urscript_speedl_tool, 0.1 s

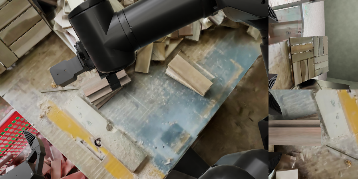R -80 729 235, 0 100 0, -50 -1 87, 75. L -325 650 40, -53 25 81, 83 0 55, 94. Camera 825, 0 97 25, 100 0 0

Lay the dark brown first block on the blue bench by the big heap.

speedl(in_tool([0.026, 0.013, 0.044, -0.03, -0.01, -0.04]), a=5) # right
rq_move(92) # right
speedl(in_tool([0.000, 0.000, 0.000, 0.00, 0.00, 0.00]), a=5) # left
rq_move(0) # left
